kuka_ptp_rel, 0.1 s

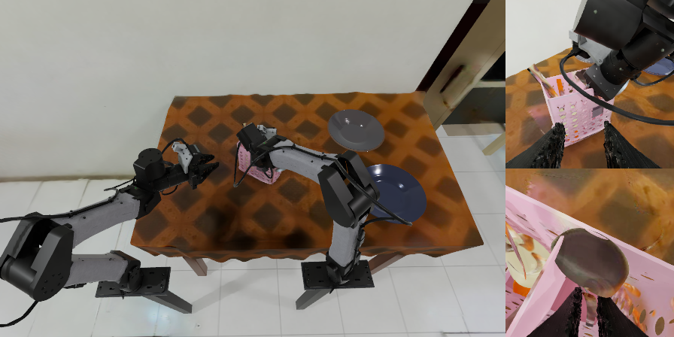R joints 38 104 74 -35 30 37, 384 -121 114, 59 -17 -79, -14 -98 11, 15. L joints -26 73 31 31 33 7, 295 60 217, 49 -86 -17, -87 -50 0, 32. Camera -167 -47 870, 55 -2 -83, -3 -100 0

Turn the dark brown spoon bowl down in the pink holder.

R: PTP_REL {A1 -0.03, A2 -0.05, A3 -0.10, A4 0.02, A5 -0.07, A6 -0.01}
R: GRIP(6.6)
L: GRIP(32.5)
